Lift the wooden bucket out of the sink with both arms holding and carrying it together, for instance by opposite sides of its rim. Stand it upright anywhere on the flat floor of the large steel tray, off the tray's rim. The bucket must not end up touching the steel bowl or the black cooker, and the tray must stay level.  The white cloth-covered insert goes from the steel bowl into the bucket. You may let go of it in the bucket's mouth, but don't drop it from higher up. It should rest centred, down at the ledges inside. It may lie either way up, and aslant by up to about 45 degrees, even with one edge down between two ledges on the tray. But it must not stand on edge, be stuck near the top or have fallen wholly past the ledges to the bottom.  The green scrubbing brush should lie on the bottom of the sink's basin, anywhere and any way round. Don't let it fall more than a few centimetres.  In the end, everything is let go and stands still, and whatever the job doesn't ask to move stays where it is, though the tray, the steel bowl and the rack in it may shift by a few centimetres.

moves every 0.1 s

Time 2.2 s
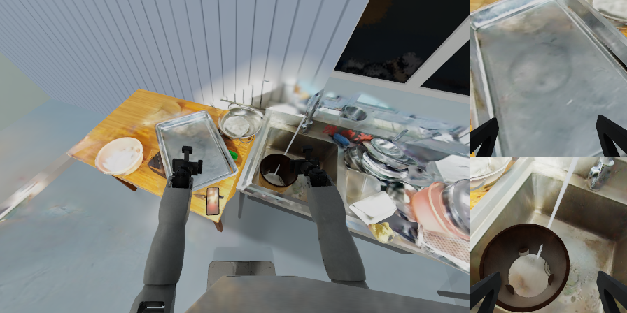C557 R585682357505561579599489502089e579651206 L444681356491561579599515499089e453651204 E500558

B505499501 E499500
B510498501
B514497501
B518496501
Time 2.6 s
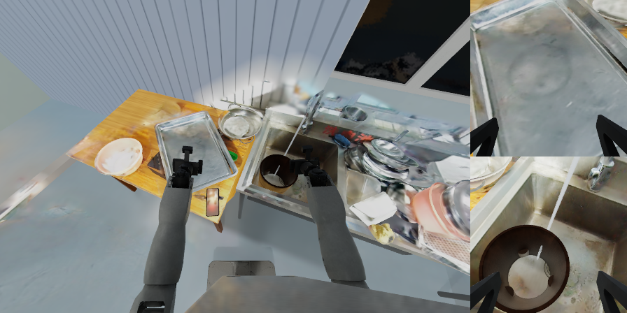C557 R586685365504561579599489504089e582654214 L446684362490561579599515501089e456654210 E500558

B519495501
B519494501
B519494501
B519494501
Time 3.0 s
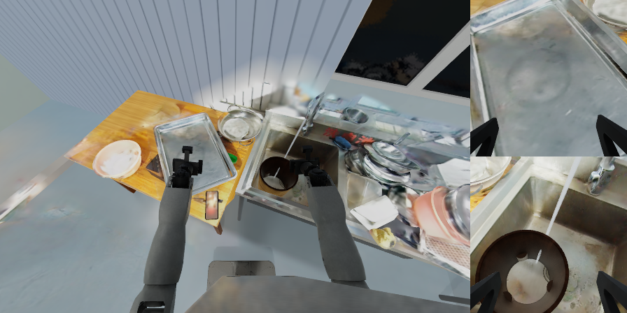C556 R583681366505561579599489502089e575650214 L442680365492561579599515499089e449650213 E500558

B519495501
B519495501
B519495501
B519495502
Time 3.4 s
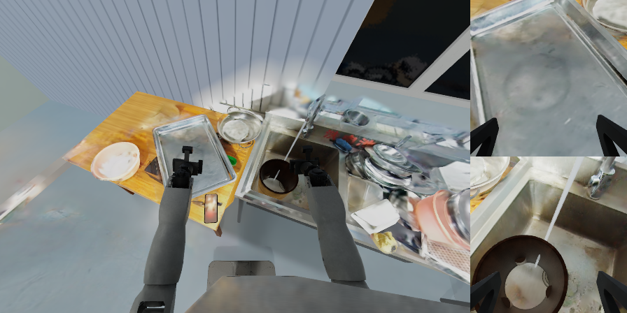C557 R581682361504561579599489503089e575651210 L440681359491561579599515500089e449651207 E500558

B520494502
B520494501
B520494501
B520495501
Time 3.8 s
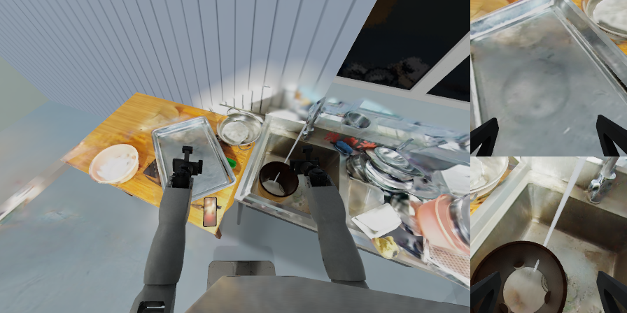C556 R586685366505561579599489502089e579654215 L445684364491561579599515499089e454654213 E500558

B519495501
B519495502
B519495502
B519494501
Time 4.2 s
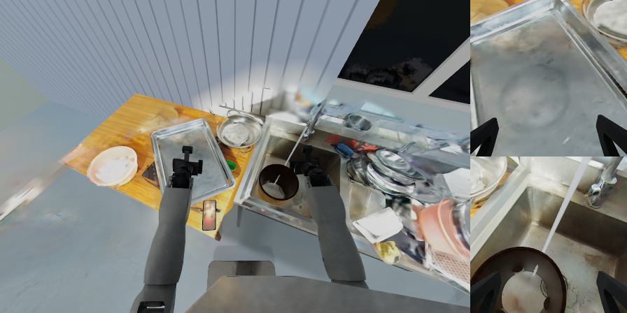C556 R586679370505561579599489502089e579648219 L445679369491561579599515499089e453649217 E500558

B519494501
B519494501
B519495501
B519495501
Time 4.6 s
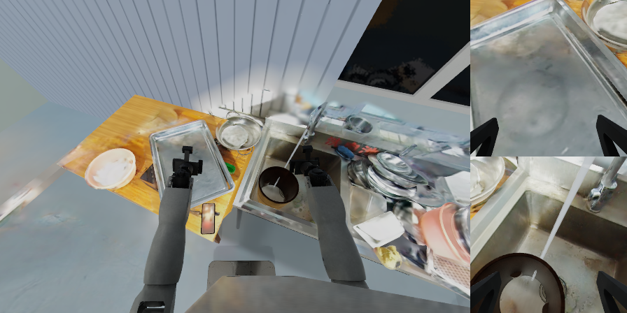C557 R583683364505561579599489502089e576652213 L442682362491561579599515499089e451652211 E500558

B519495501
B520495502
B520494502
B520494501
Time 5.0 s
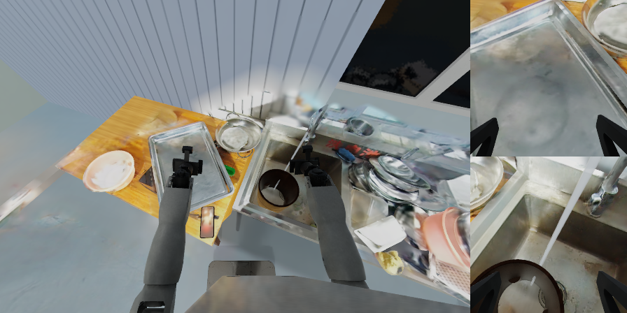C557 R587682365505561579599489502089e581651214 L447681363491561579599515499089e455651212 E500558

B519494501
B519495501
B519495501
B519495501
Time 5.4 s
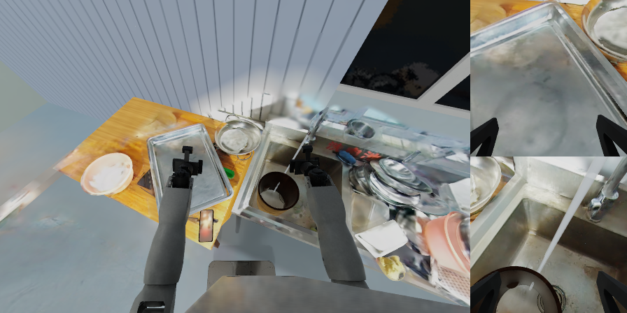C557 R585681365504561579599489503089e579651213 L444681362491561579599515500089e453651211 E500558

B519495501
B519495501
B519494502
B515495501
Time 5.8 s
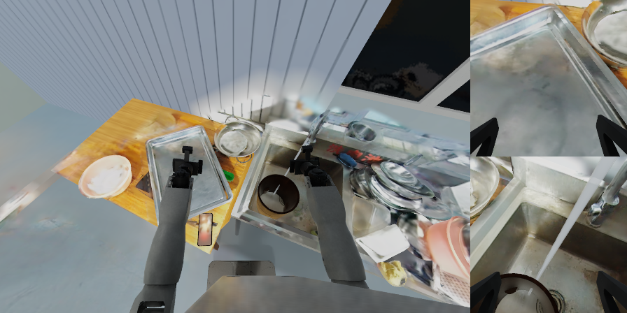C556 R584682366504561579599489503089e579651214 L443681363491561579599515500089e453651212 E500558

B510497501
B506498501
hold
hold
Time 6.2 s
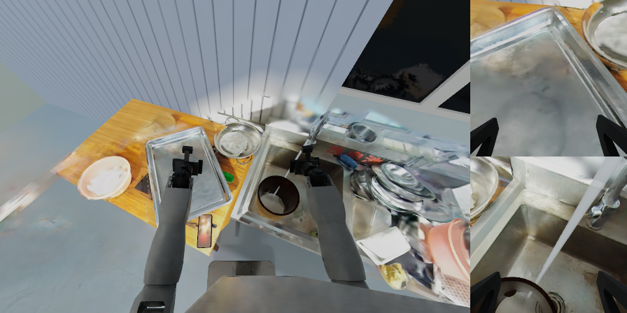C557 R584682364505561579599489502089e577651213 L443681363492561579599515499089e451651212 E500558

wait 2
L505501501e500500501
L519504505501501497500e502500504
L540508510502502495500e505500507
L560512514502503492500e507500512
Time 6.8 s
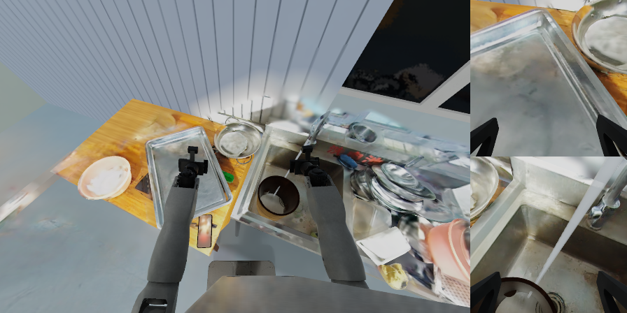C557 R584682364505561579599489502089e577651213 L453684365495560580599511498089e452651213 E500558

L574515514502503491500e509500515
L584518512502502489500e510500518
L591523506500501489500e512499519
L593528498497500489500e512499520
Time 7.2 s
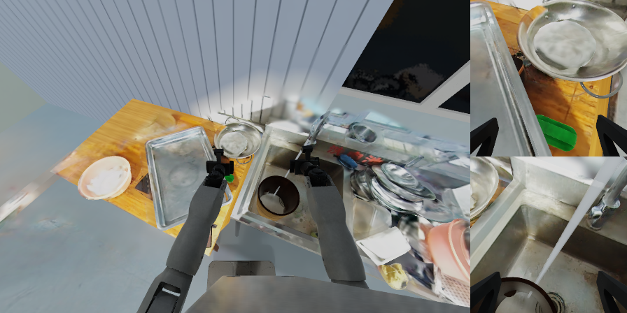C557 R584682364505561579599489502089e577651213 L483691368505559581600498496089e455651219 E500558

L589530490495499490500e512498520
L582533483494497492500e511498520
L573537475492496495500e511497520
L562539469490495497500e510497519
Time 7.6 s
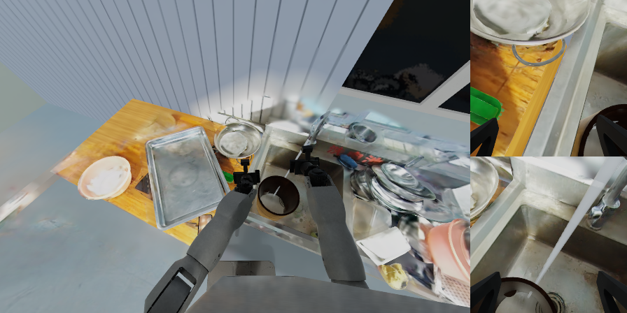C557 R584682364505561579599489502089e577651213 L521708357509567574599486501089e460651226 E500558

L550539466489495500500e509497518
L537536466490495502500e507497517
L526532469491495503500e506497515
L516527473493495503500e504497512
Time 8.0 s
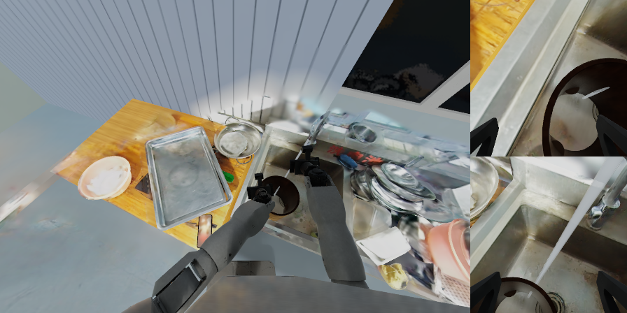C557 R584682364505561579599489502089e577651213 L535721343503576564599488509089e462650231 E500558

L508520480494496503500e503498509
L503511489497497502500e502498506
L501503498e502499504
L500499502
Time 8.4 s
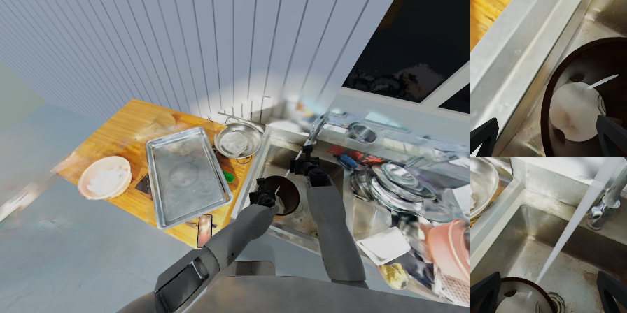C557 R584682364505561579599489502089e577651213 L537727337499580560599492513089e463649234 E500558

hold
hold
hold
R503510496499499501460 L500505501500500500460
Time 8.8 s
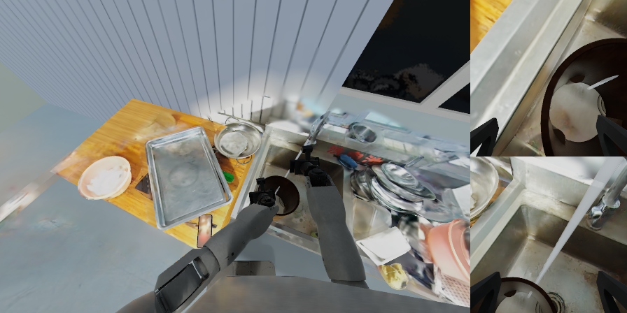C557 R584682364505561579599489502089e577651213 L537727338498580560599492513089e463649234 E500558

R506519493498499502460 L500509503500500500460
R510530488496498503469 L500511503500500500463
R513537484495498504489 L501509502500500500484
R512534485496498503500 L502507502e511500496
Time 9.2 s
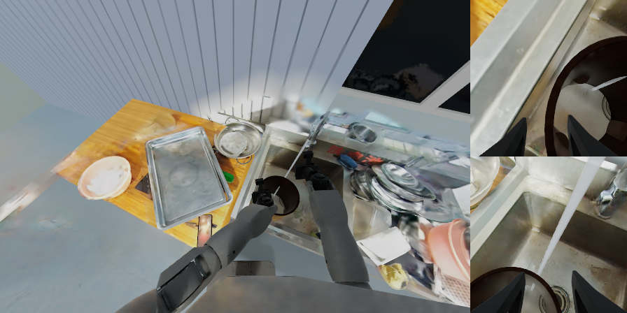C557 R587692361500564576600494505043e580651211 L535731339497580560599493514037e465649235 E500558

R512533486496498503500 L502506502e511500495
R510534486496497504500 L503507500
R512533486496498503500 L504509496
R514535485496498503500 L502509498
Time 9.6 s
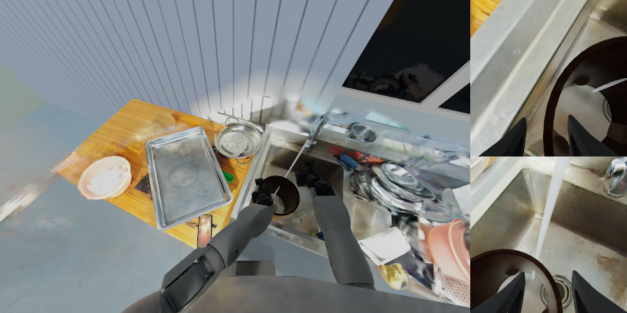C557 R590703357494568574600499509043e583651210 L536733340497580560599492515038e468649235 E500558

R512535485496498504500 L501508500
R512534486496498503500 L501507501
R513534486496498503500 L502505502
R512535487496498503500 L502504503
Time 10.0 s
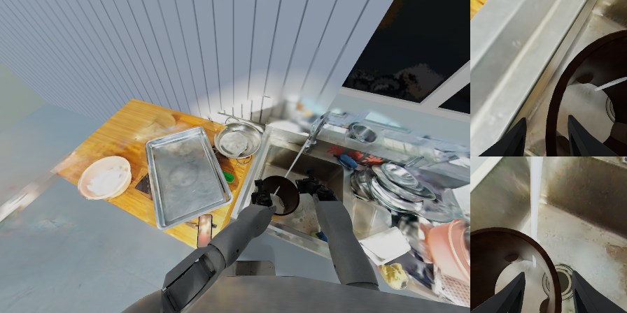C557 R594719351487571569599505513043e587650210 L535737340497580560599492515038e469649235 E500558

R512533488496498503500 L502505502
R508533495498499502500 L502505502
R504533505 L501506502
R502525508500500501500 L502504502e507499499
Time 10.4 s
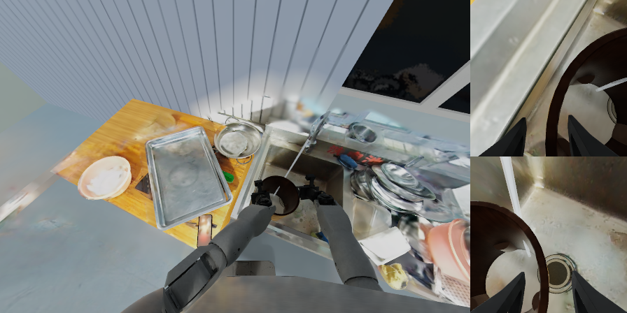C557 R598733348486573567599508513043e588650213 L535739340497580560599492515038e470648236 E500558

R498519507 L502505502e507499499
R497516507 L503506501
R496517507 L502509499
R496517506 L501508500
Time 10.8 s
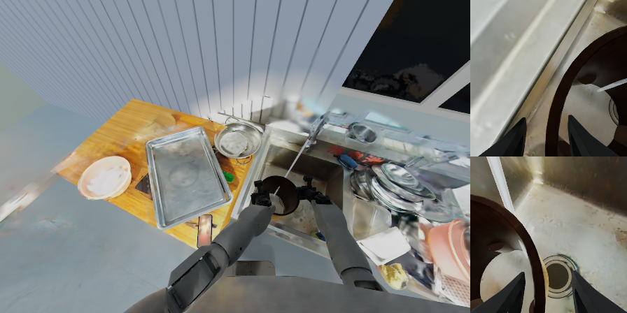C557 R598739350485573567599509513043e588649218 L535742341497580560599492515038e472648236 E500558

R497516506 L501507502
R497516506 L502506503
R497508505500499500460 L502503503501501500462
R497502503500499500460 L501501502500501500462
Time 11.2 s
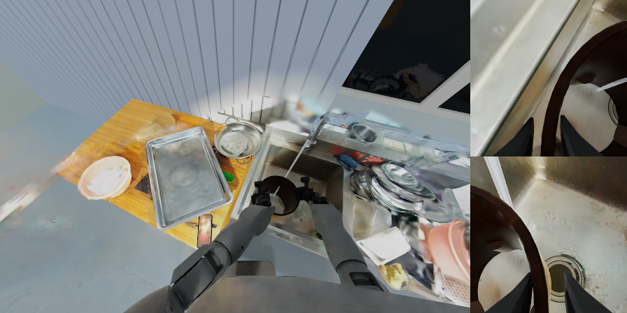C557 R596745351483573566598510514029e587649223 L536744341499580560599491514024e474647238 E500558

R502500502500501499471 L499499501500500501476
R504500502500501499488 L497500501500499501486
R504500501500501499487 L497500501500500501486
R504499502500501499487 L497499501500499501486
R504491500 L497491501500500501490
R504482499500502499490 L498482501
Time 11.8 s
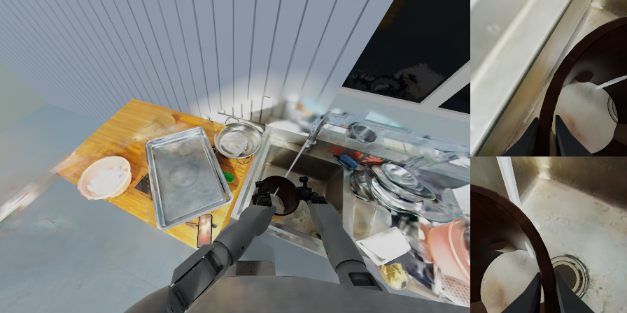C557 R594744350482574565598510515013e586649222 L537743340499581559599492513015e473648237 E500558

R504468497501503499490 L499467501501501500490
R504456498502504499490 L499456503502502499490
R504450500503504499490 L499450506503502499490
R505450501503503498490 L499450507503502499490
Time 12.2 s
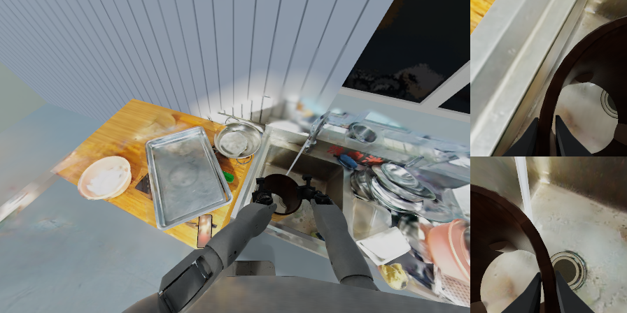C557 R593731347484574565599511512013e586650213 L536729339501581558599493509015e466649233 E500558

R505459501502503499490 L499460505
R506468501502503499490 L498470504
R506481502502502499490 L499482504e502501491
R505489503 L499490504e504501493
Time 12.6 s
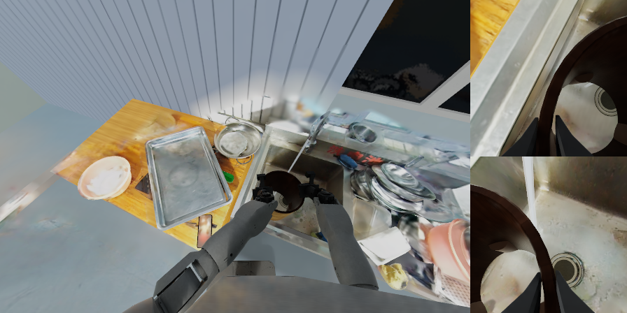C557 R594722347486574566599510510013e586650208 L536721340502581558599492507015e463650231 E500558

R505493504 L498495503
R506493504 L499494504
R506492505 L499493505
R506492505 L499493505
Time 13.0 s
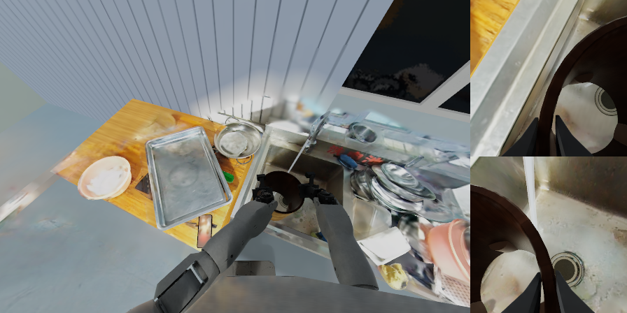C557 R593722346486574566599510510013e586650208 L536721339502581558599492507015e464650230 E500558

R506493505 L498494505
R505496503 L498496504
R504498502 L498498503
R504498502 L498498502
R504498502 L498499502
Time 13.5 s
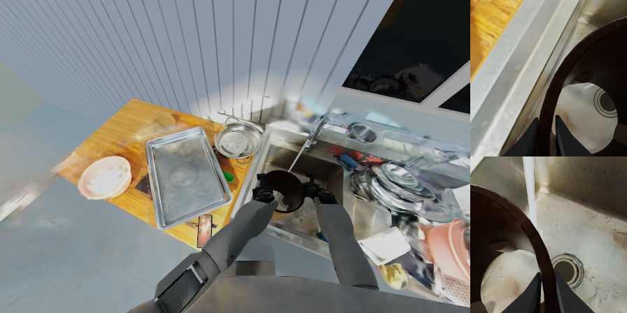C557 R594721347486573566599510510013e586650208 L536720340502581559599492508015e464650230 E500558

R503499502 L499499501
R503499501
R503500501
R502500500
R502500500
R502500500
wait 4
R502490497501502499490 L499490501501502500490
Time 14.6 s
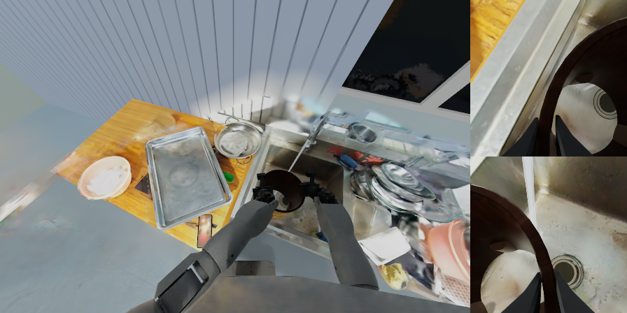C557 R594720347486573567599510510013e586650207 L537719340502580560599492508015e464650230 E500558

R502479495501504499490 L500480502501504500490
R501465490502506499490 L501465503502507500490
R499459486502508500490 L499458503502509500490e491502490
R499455484503509500490 L499454502502510500490e493502488
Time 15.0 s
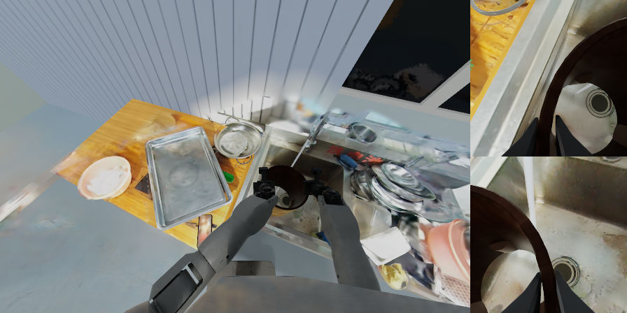C557 R595705345492571570599510501013e582650201 L537704343507578562600491499015e460650230 E500558

R498455484503508499490 L500453502503509500490
R499456482502508499490 L501456500502509500490
R498454484503509499490 L500454502502510500490
R495453487503509500490 L497451504503510500490e493500499
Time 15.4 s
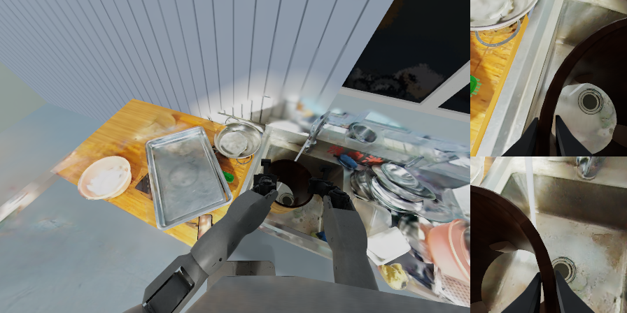C557 R595689340499569572599510492013e575650194 L537689343514576563599491489015e457650229 E500558

R492451489504508499490 L495450505503509500490e494500500
R484452493504506499490e480499491 L488451505503507500490
R479455494503505499490e482499494 L482454505503506500490
R467460503503502499490 L469458508503504501490
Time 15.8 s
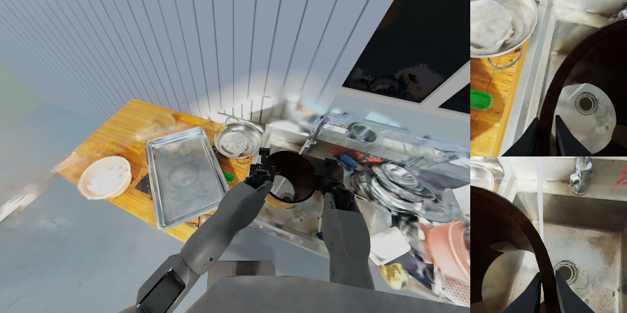C557 R590670337506567574598510483013e568650191 L533670346520574564598490480015e453650230 E500558

R459463509503501499490 L460462510503502501490
R458472512503499499490 L458471510502500501490
R463478512503498499490e495501510 L463477508
R468482510502498499490e505501508 L469483506501499500490
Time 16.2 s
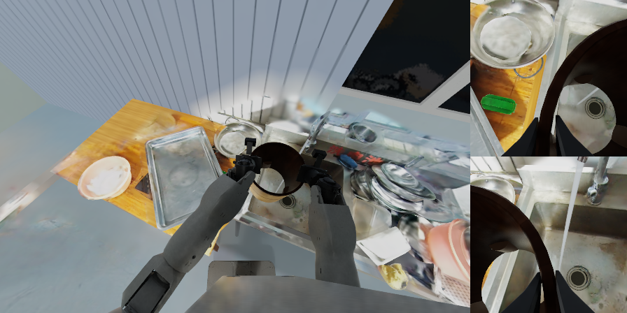C557 R575659341506564576598511483013e560650195 L518658350520572567598491480015e445649231 E500558

R470483510502497498490 L469485505501499500490e473494505
R468482512502497498490 L467483506e469492507
R466481513502498499490 L465481508502499501490
R464483514502498499490 L464482509
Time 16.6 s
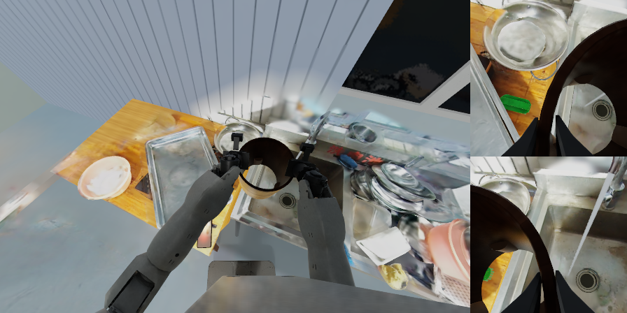C557 R561653345504564577598511486013e562651200 L504652352518571568598491484015e434647232 E500558

R466485514503496498490 L466486508502498500490e470490505
R467488513502497499490 L467490506e466488506
R464492512501497499490e502501518 L463492506500499502490
R463491515501496499490e501501520 L462491508500498502490
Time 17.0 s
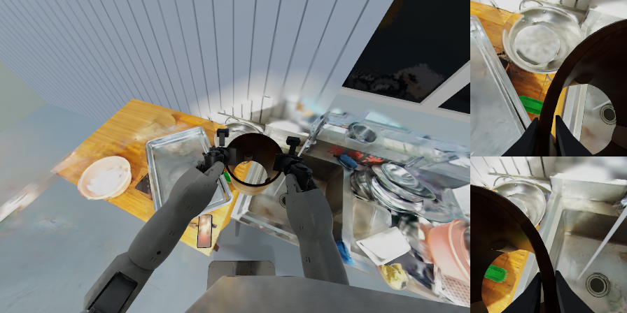C557 R550650349502564577599510490013e563651206 L493650354516571568599490487015e425644232 E500558

R465491515502496499490 L464492507501498501490e467486504
R464495514501496499490 L464496506500498501490e461482505
R462498513501496499490e498499519 L461498506500498501490
R462498514501497499490e501499522 L460497508500498502490
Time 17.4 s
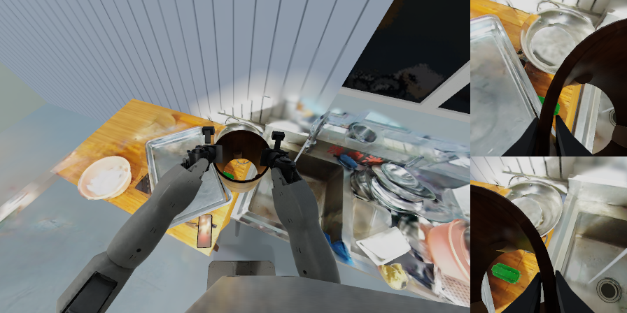C557 R537649354498564577599510495013e562651214 L479649356513571569599490492015e414639233 E500558

R464497515502496499490 L463497508500497501490e468482502
R465498515501496499490 L464500507500497501490e465479503
R463499514501496499490 L462500507500498501490
R462498514501497499490e492497522 L460498508500498502490
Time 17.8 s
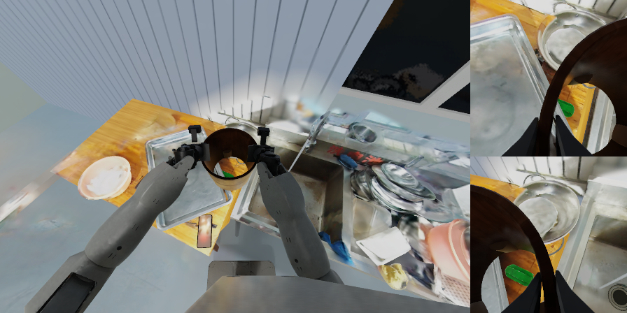C557 R522649360493565576600510500013e560651223 L464649359509572569600491497015e402632232 E500558

R461496514501497499490e494496524 L460498508500497501490
R464498515501496499490 L463499507499497500490e470477502
R464499515501496499490 L464500507499497500490e467473502
R462498514501496500490 L460498508500498501490
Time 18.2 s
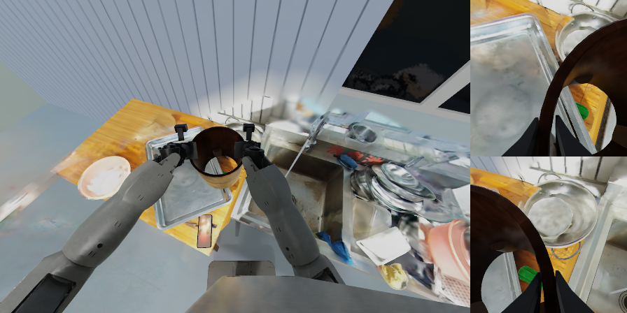C557 R508650365490566575599510505013e557649231 L451650361506573568599490502015e393626232 E500558

R461496515502497500490 L460496509500498501490
R461496515502496499490e491493524 L461497508500497501490
R461497514502496499490e493492526 L461499508500496501490e477478499
R463497514501496499490 L462500507499497500490e476476500
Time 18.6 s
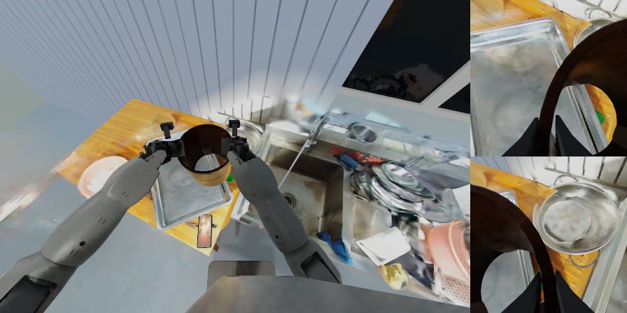C557 R495651370486566574599509510013e553646240 L438650363502573568599490508015e386620230 E500558

R462497514501496500490 L461498508499498501490
R460496515502497500490 L458496509500497501490
R460496514502496500490e490489526 L459497508500497501490
R460497514502496499490e492488527 L460500507500497501490e483480499
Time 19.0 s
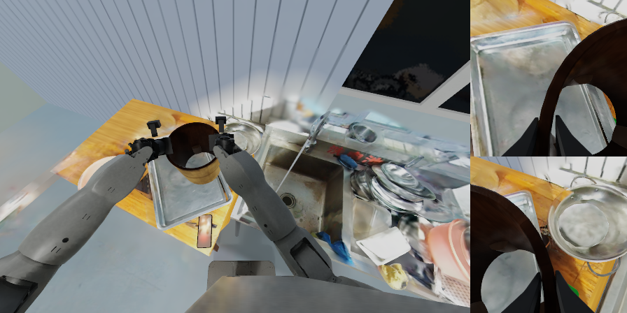C557 R483651374483567572599510514013e548643247 L426650365499574568599491511015e381615230 E500558

R461497515502496499490 L461500507499497500490e483479500
R461496514502496499490 L461498508499497501490
R460498514501496500490 L460498508499497501490
R460500514501496499490e488483528 L460502507498497500490
